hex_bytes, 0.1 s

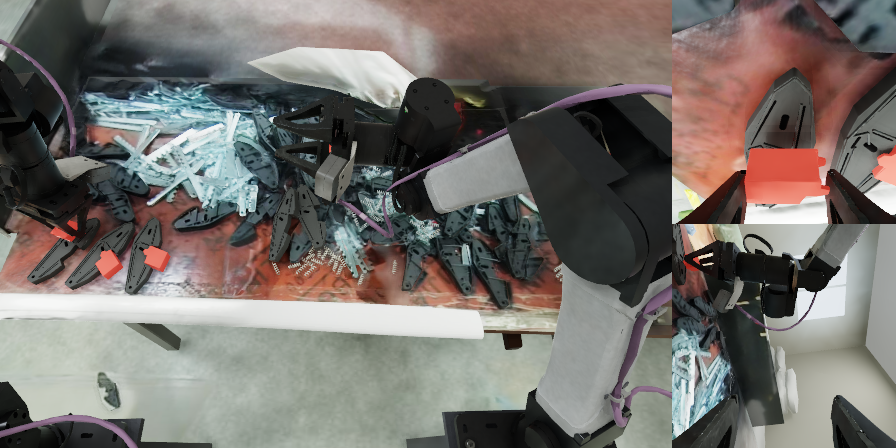R -57 396 358, -100 -5 3, 5 -99 11, 49. L -419 559 308, -9 97 -21, 94 1 -34, 40. Camera 607, 2 87 50, 100 -3 0

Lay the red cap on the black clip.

8008008008008008006EB7FC80280F7F67F47FFFFF
